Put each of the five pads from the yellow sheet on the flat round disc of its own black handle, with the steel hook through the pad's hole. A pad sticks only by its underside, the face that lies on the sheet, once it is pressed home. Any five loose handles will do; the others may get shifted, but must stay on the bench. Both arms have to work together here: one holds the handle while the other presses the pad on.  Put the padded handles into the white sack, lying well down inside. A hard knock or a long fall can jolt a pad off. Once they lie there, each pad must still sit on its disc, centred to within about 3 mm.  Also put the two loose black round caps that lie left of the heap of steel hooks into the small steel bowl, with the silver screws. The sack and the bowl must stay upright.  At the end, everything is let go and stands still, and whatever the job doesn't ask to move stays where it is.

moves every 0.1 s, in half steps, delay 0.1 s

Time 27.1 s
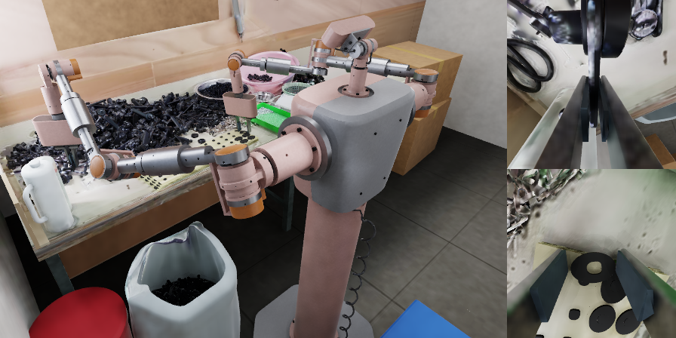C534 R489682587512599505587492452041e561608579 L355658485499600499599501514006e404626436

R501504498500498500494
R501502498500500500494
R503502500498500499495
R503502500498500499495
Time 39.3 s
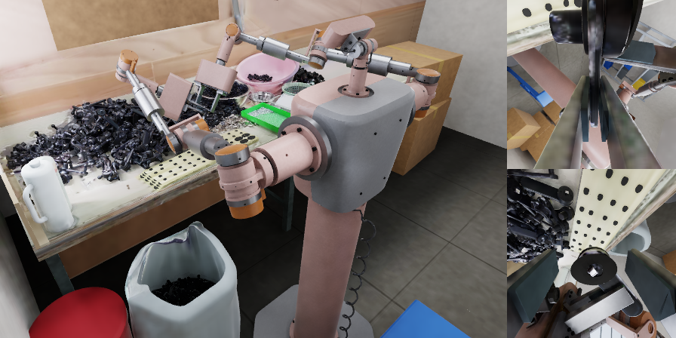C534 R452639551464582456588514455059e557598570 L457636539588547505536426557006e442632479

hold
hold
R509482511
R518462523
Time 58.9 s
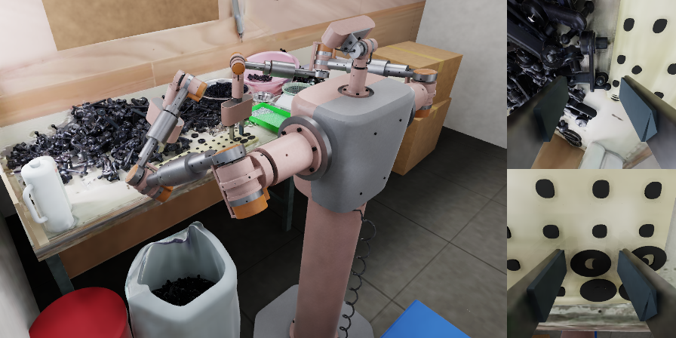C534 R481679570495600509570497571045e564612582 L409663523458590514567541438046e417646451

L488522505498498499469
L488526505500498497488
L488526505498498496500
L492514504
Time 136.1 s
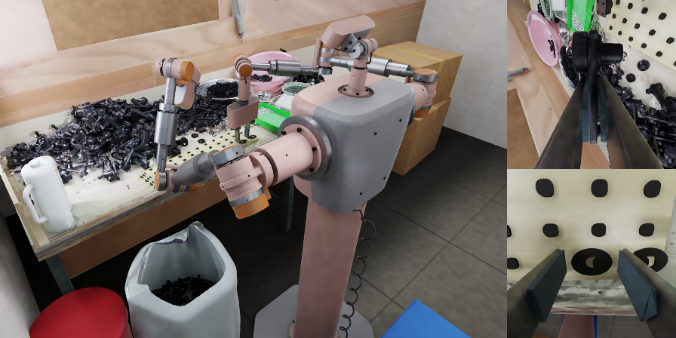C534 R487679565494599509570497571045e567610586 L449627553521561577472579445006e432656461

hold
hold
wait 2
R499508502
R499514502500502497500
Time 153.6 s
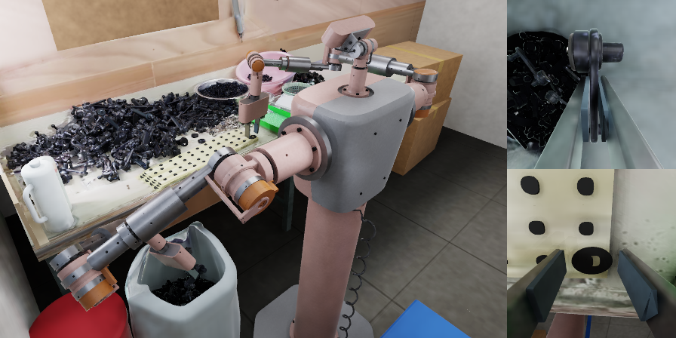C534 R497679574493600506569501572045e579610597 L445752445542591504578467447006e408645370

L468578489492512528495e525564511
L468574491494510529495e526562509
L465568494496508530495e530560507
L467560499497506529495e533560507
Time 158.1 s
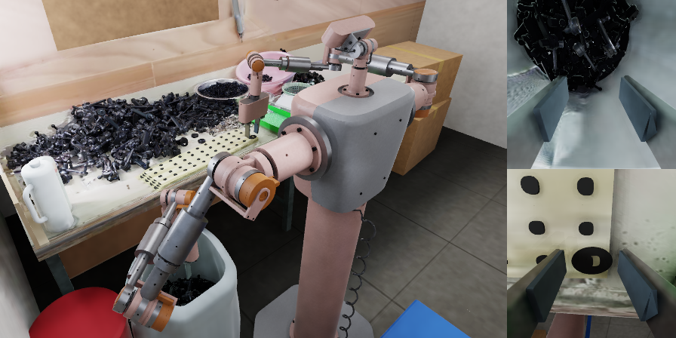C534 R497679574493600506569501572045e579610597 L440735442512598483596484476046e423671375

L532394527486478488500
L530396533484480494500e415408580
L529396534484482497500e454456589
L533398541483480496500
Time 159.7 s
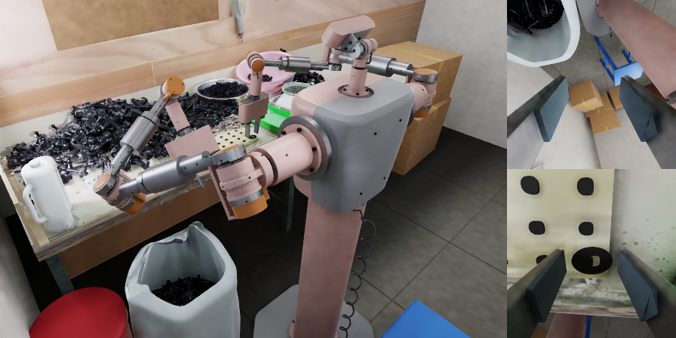C534 R497679574493600506569501572045e579610597 L465664468543581459588475541046e405639432

hold
L499502507502498501500e500500503
L497506531509498502500e504500511
L488508563517496501500e508500522
L482510592525492505500e513502532
L473508619530490507500e518500541
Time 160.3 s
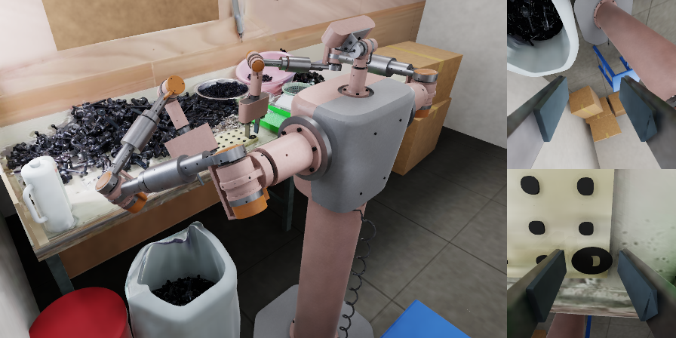C534 R497679574493600506569501572045e579610597 L463666479542585469587472541046e406639435

L466504636534492510500e521498549
L457498647537492512500e525494555
L450492656540492515500e528494557
L442486655539490519500e532494558
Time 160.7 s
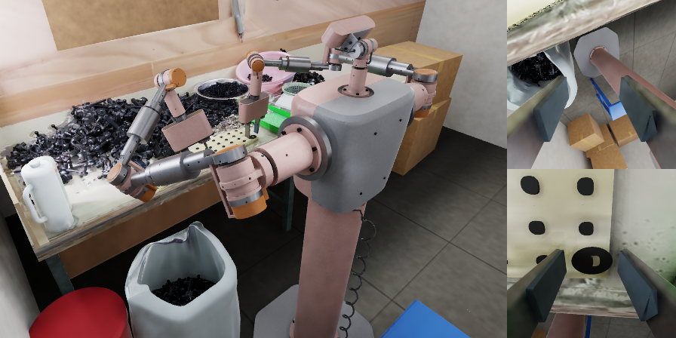C534 R497679574493600506569501572045e579610597 L453666510534594496588469537046e411638445

L435480649536492522500e534492560
L433474639533494523500e535488558
L431470625529494524500e536488554
L434470609525496526500e536488551
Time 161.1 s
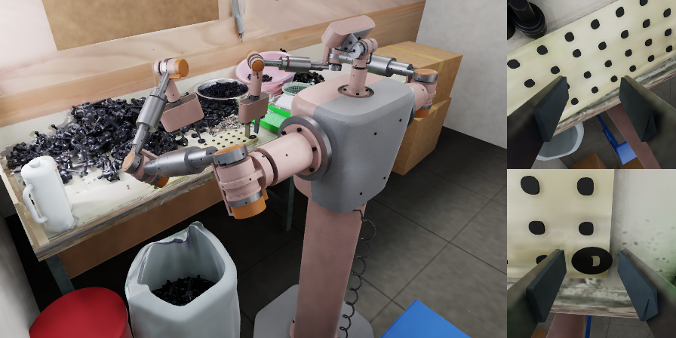C534 R497679574493600506569501572045e579610597 L438661540517596521591477534046e418636457

L441470592521498525500e534488544
L448472574516498521500e529490537
L458476556511498517500e524490531
L471482541508498512500e520492522
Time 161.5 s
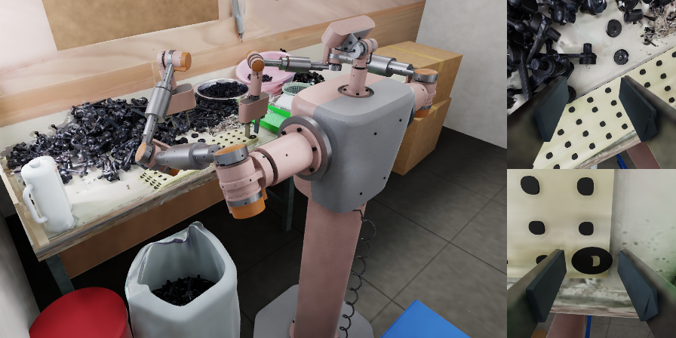C534 R497679574493600506569501572045e579610597 L427656556501594533594488532046e423634464

L484490523505498507500e512496513
L494496508e505498504
hold
hold
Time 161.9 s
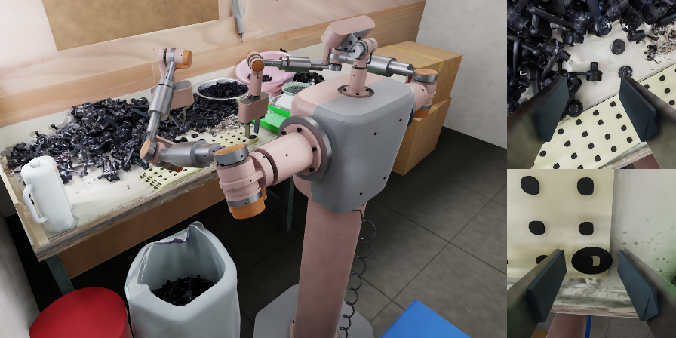C534 R497679574493600506569501572045e579610597 L425655559498594535594490533046e425633467

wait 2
L500510506497502500481
L499522510496502499481
L500526513494500498494
L501526511493500499500
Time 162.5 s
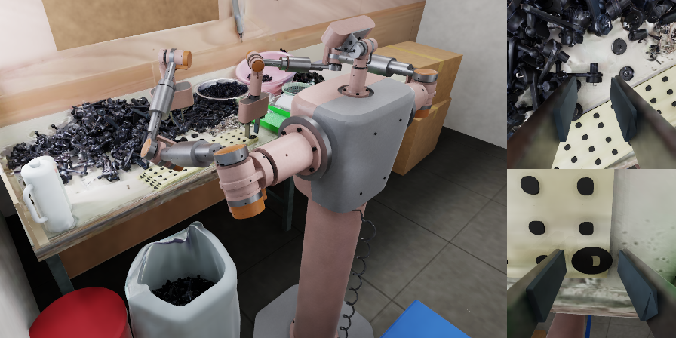C534 R497679574493600506569501572045e579610597 L425658560499595533594490532030e426633468

L501526511
L501526511494500498500
L499526510494502498500
L499526510494500498500
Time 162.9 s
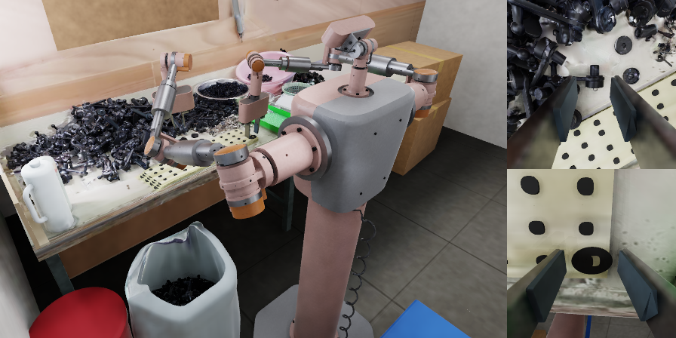C534 R497679574493600506569501572045e579610597 L424664563500596529594491532029e429632470

L501526511494500498500e518498515
L501526511494502498500
L501526511494500498500
L501526511493500499500
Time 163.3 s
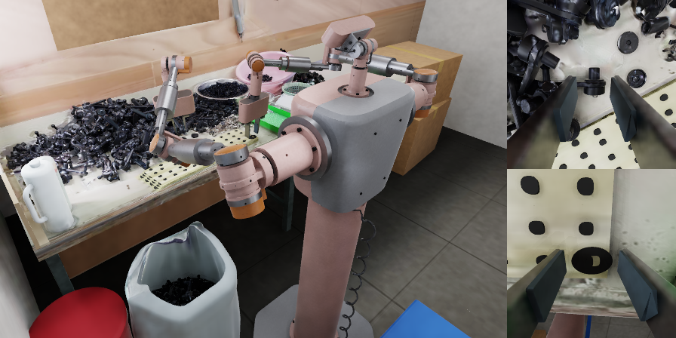C534 R497679574493600506569501572045e579610597 L425669565501597525594491532029e431632473

L501526511
L501526511496500499500
L499526510494500498500
L501522508494500498500
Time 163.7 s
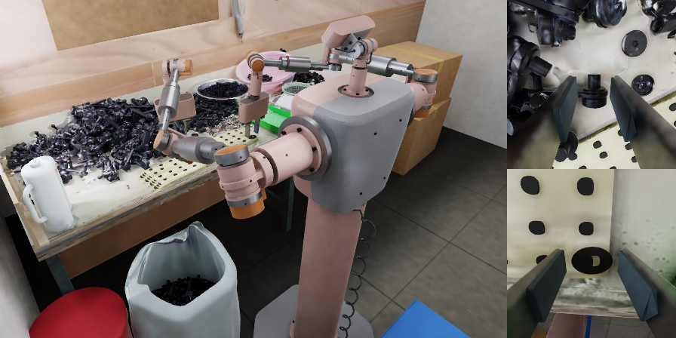C534 R497679574493600506569501572045e579610597 L424674567502598521594491532029e434630475

L502522507
L502524507
L500524506
L500524503
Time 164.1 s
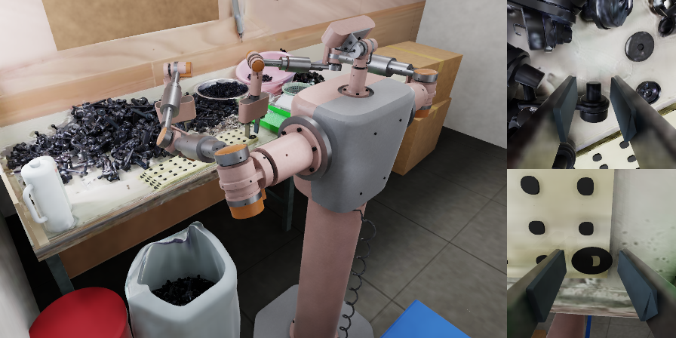C534 R497679574493600506569501572045e579610597 L424678569502598520594491532029e436630477

L500524503
L502524504
L500514503500500500471
L500506500500500500471
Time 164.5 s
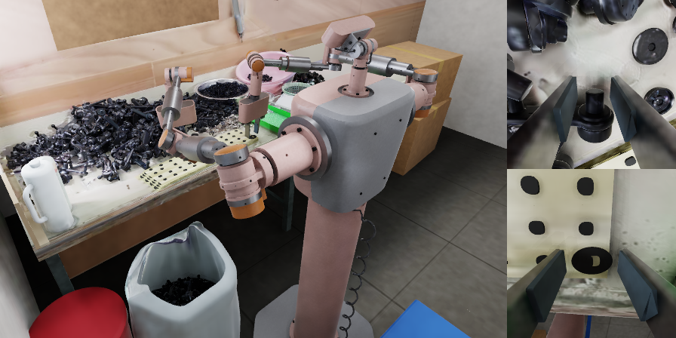C534 R497679574493600506569501572045e579610597 L425683570503598520594491532014e437631477

L500502500500500500487
L500500500500500500487
L500500500500500500487
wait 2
L512498505
L522496508
L525496508
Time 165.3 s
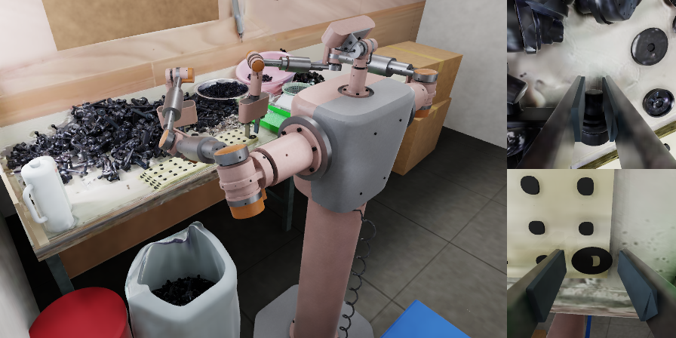C534 R497679574493600506569501572045e579610597 L427682571502598520594491532014e437631478

L528490508e505486507
L534482510e505482509
L526460509
L519442508
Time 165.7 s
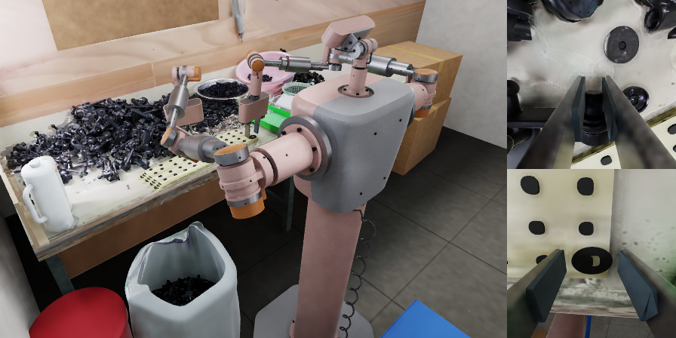C534 R497679574493600506569501572045e579610597 L433677572502598519595491531014e439627479

L515428507
L510420503
L507414504
L505412504
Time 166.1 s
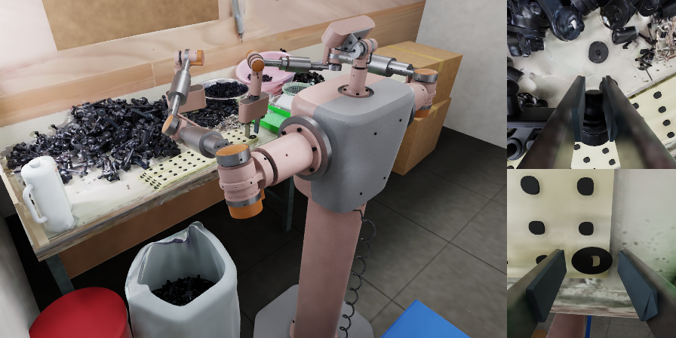C534 R497679574493600506569501572045e579610597 L435661573502598519595492531014e441619482

L502448501
L504486501
hold
hold
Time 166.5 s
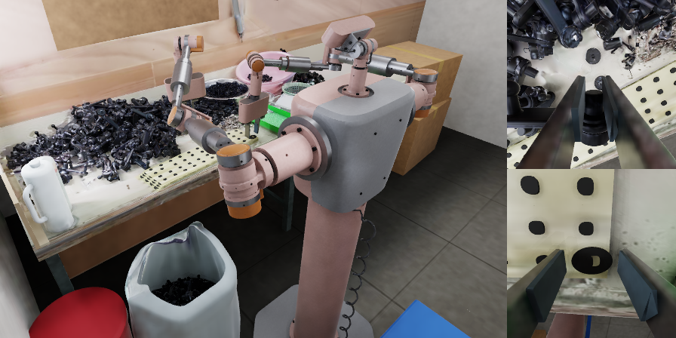C534 R497679574493600506569501572045e579610597 L435656573502598520595491531014e444616484

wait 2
L503500500500498497490e502498501
L514500496498492490490e500502500
L527500489498482480490e497508497
L538498485496474471490e492516494
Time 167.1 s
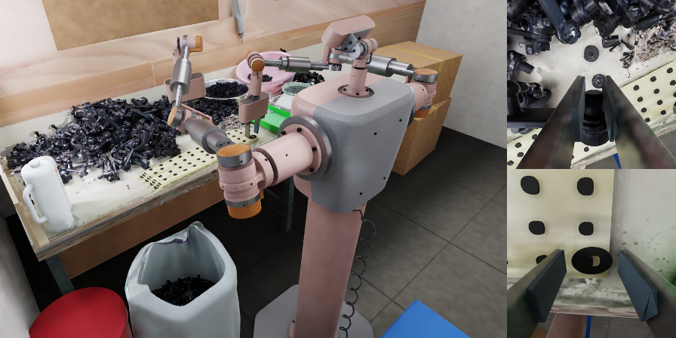C534 R497679574493600506569501572045e579610597 L438656572508598520591485538014e444617484

L548496480494472464490e492518494
L549490476491466458490e488522490
L552482473488464456490e488524490
L550476469486466454490e486526488
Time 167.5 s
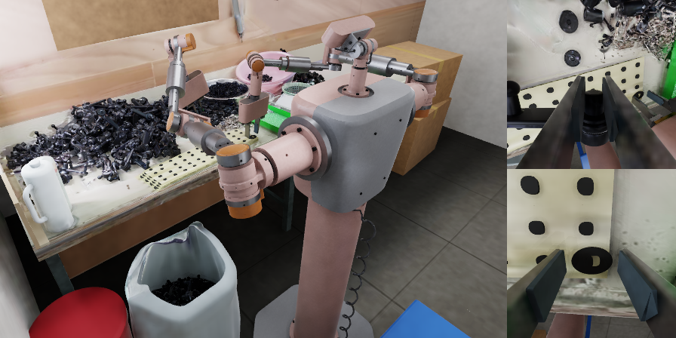C534 R497679574493600506569501572045e579610597 L449654567532593518570464562014e442621482

L547470466483466455490e488530487
L542466465482468456490e489528488
L535462464481472458490e489526488
L527462465480476462490e491522489
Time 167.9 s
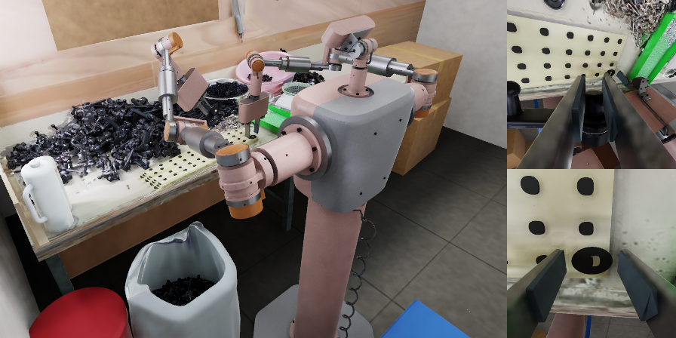C534 R497679574493600506569501572045e579610597 L458647560557581516538457582014e440626480

L520466470483480467490e492520491
L515470473486486473490e492518491
L508478478490490481490e495512493
L505486488493494489490e498506496
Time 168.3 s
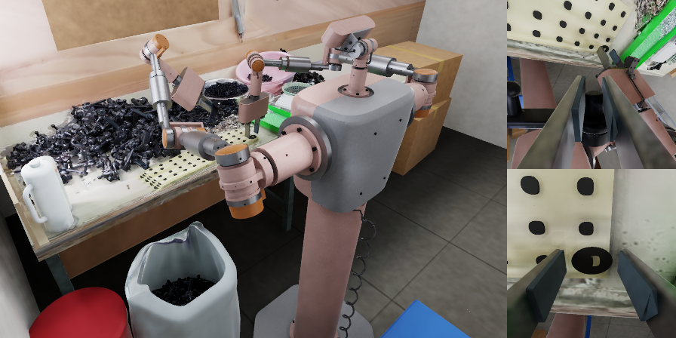C534 R497679574493600506569501572045e579610597 L462641554569570516519461590014e438629478

L503494497e498500499
hold
hold
hold
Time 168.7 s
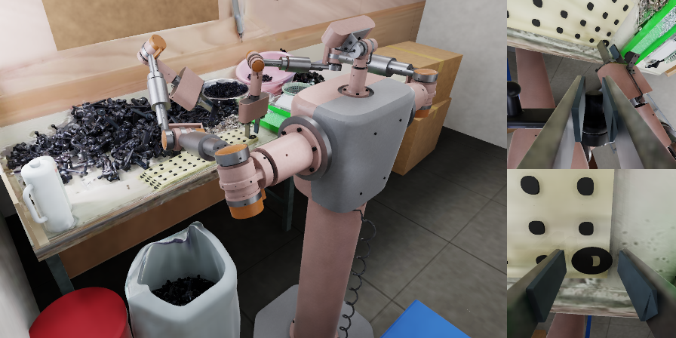C534 R497679574493600506569501572045e579610597 L462640553571569515518461590014e438630478

hold
R499506502502498501500
R497514503
R497516503502498501500
R499514502
R500508500
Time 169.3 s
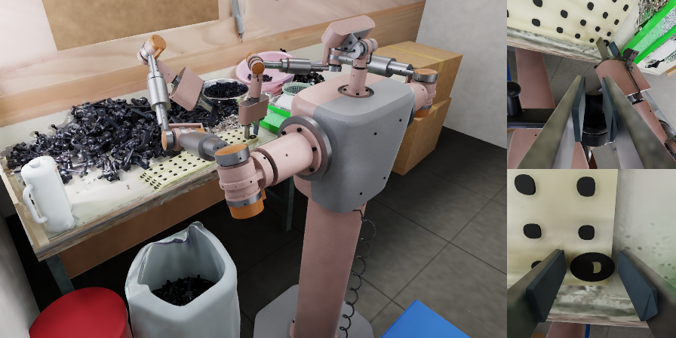C534 R496681575492599507568501573045e579611597 L462640553571569515518461590014e438630478

hold
R500502500500500500495
R500502500500500500495
R502504501498500499494
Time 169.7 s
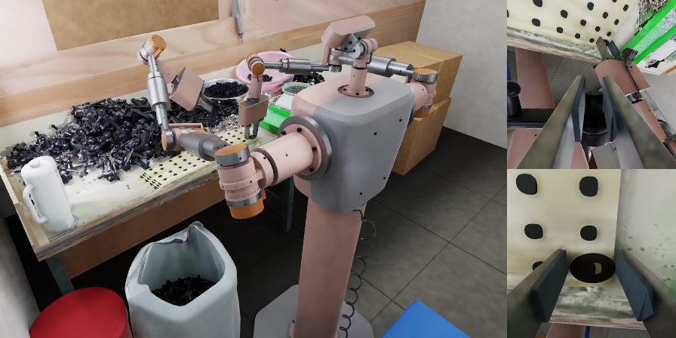C534 R496681574491599507568501573041e579611598 L462640553571569515518461590014e438630478

R502502501500500500494
R500502500500498500494
R502502501501498498495
R503502500501500498495
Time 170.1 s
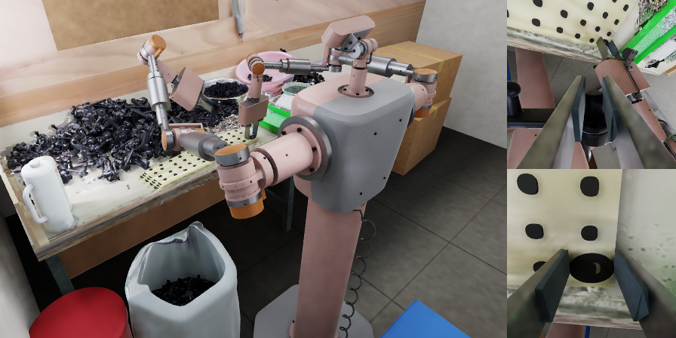C534 R496681574491599506568501573038e579611598 L462640553571569515518461590014e438630478

R503502500500500500507
R502502501
R502492501
R502478501
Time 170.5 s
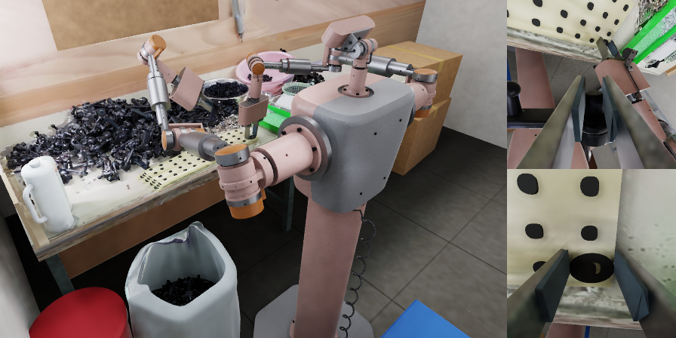C534 R496681574491599507568501573038e579611598 L462640553571569515518461590014e438630478

R500466500
R497460500
R500460500
R500460500
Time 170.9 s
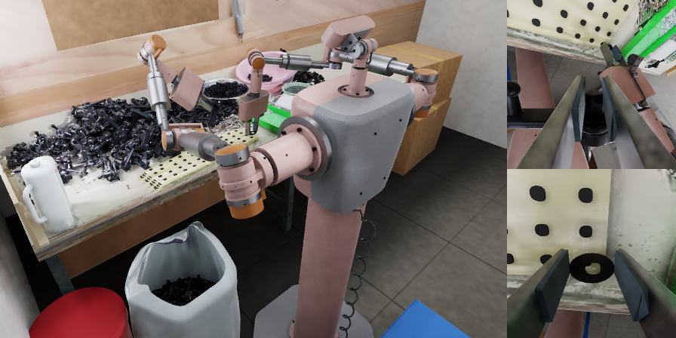C534 R496674575492599507568500573038e579608597 L462640553571569515518461590014e438630478

R500476500
R500492500
hold
hold
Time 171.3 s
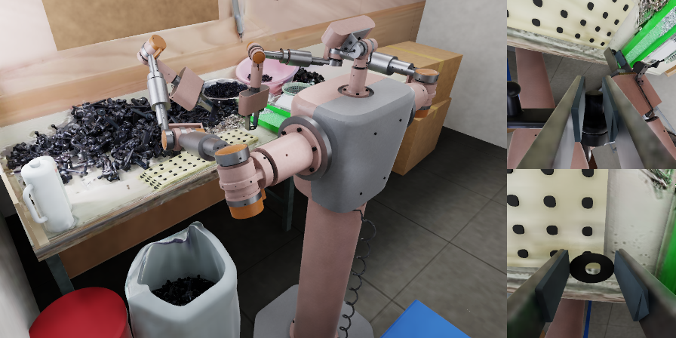C534 R496671575491599507568501573038e579604597 L462640553571569515518461590014e438630478

hold
R490466487505500507500
R482430475511500512500
R474426462516498519500
R471436457518498523500
R469442456519496524500
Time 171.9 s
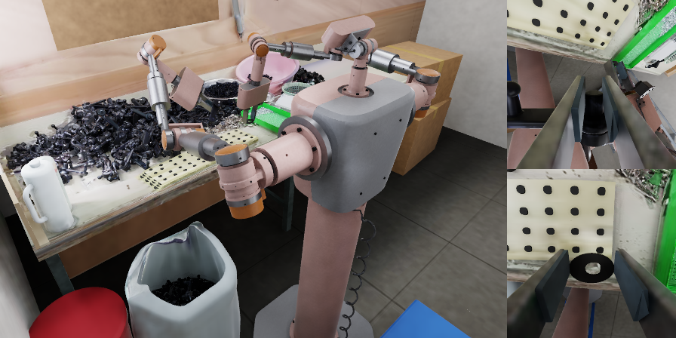C534 R491656567478596518568502573038e577596594 L462640553571569515518461590014e438630478

R469442456520496522500
R469442453520496522500
R469442453520498522500
R470442454519498521500
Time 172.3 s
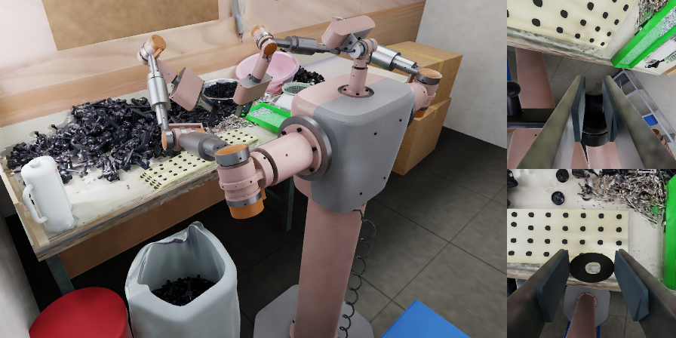C534 R485646559464588530568503574038e574589589 L462640553571569515518461590014e438630478

R469442453518496523500
R469442453519498524500
R470442451520498522500
R470442451520498522500
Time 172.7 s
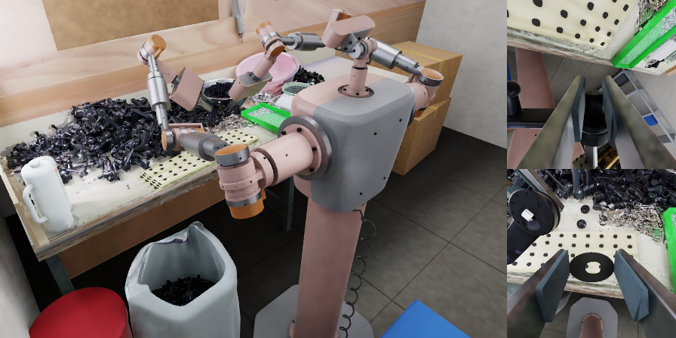C534 R478632548448574542566505575038e569581580 L462640553571569515518461590014e438630478

R470442454520498522500
R478468474512498513500
R485492493505498504500
R490502502
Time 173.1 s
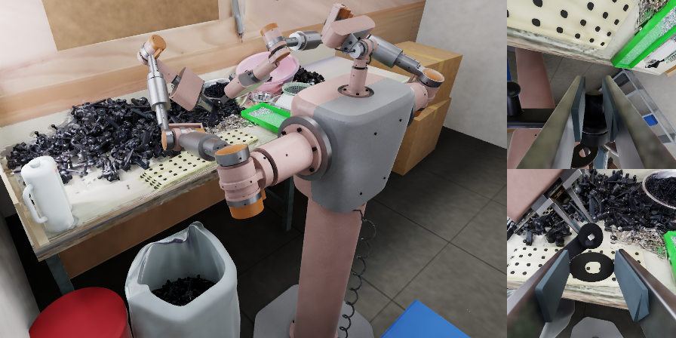C534 R474626543442567547565504576038e566577574 L462640553571569515518461590014e438630478

R489502504502500501500
R489502504
R493500502502500501500
hold
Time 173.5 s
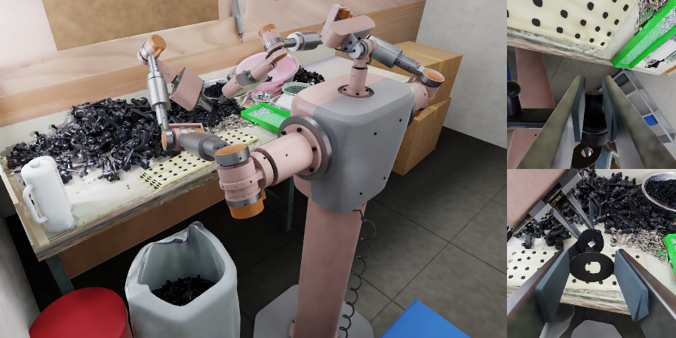C534 R472626544441566547565504576038e566577574 L462640553571569515518461590014e438630478

hold
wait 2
R484504513
R474508522
R476510522
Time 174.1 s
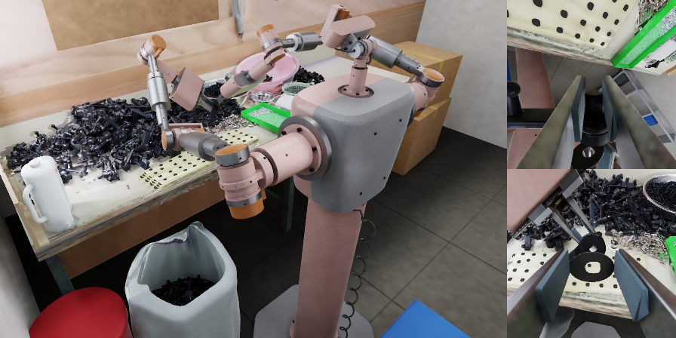C534 R469627546441565547565504576038e566578574 L462640553571569515518461590014e438630478

R481512516
R487514512
R491510508
R492510506
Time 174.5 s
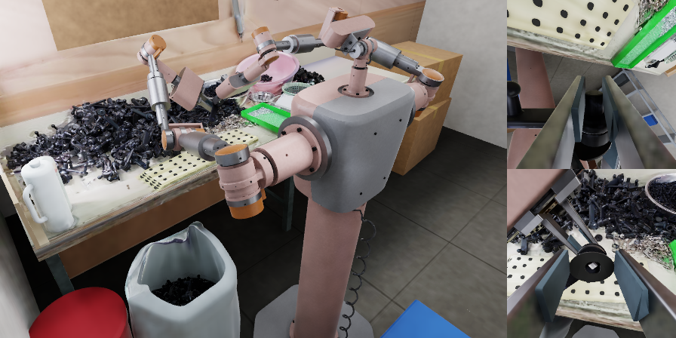C534 R466629549441565547565504576038e565580574 L462640553571569515518461590014e438630478

R493510505
R495508506
R493508505
R493508505
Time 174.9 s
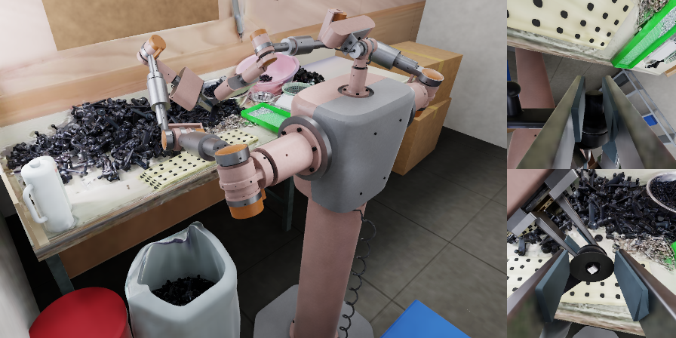C534 R465631550441566547565504576038e565581575 L462640553571569516518462591014e438630478

R493508505
R497504503
hold
hold
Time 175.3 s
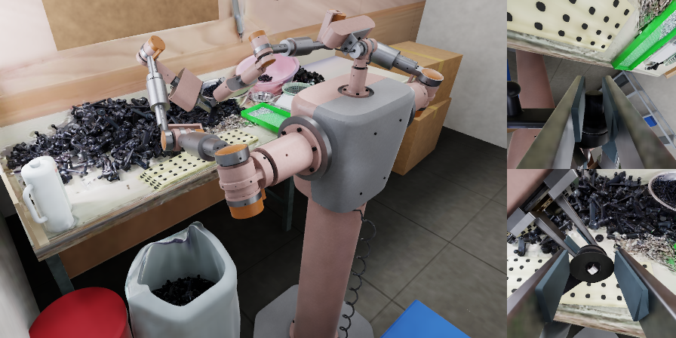C534 R464632550441566547565504576038e564582574 L461641553570569516517462591014e438630477

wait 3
R499502502500500500521
R499502502500500500521
R500500500500500500505
hold
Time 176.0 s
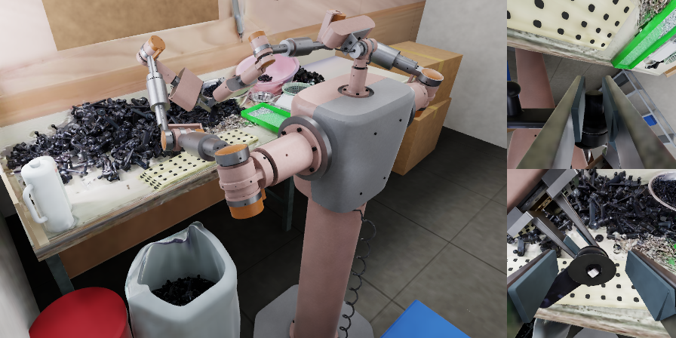C534 R464632550441566547565504576059e565582574 L461641553571569515517462591014e438630477

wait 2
R511486493
R521474484
R524476481
R520484483
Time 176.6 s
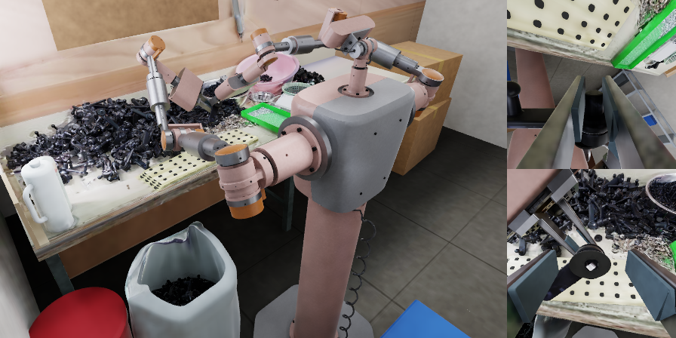C534 R468629548441565548565503576059e565580574 L461641553571569515518462591014e438630477

R514490486
R512492489
R511492491
R509494492
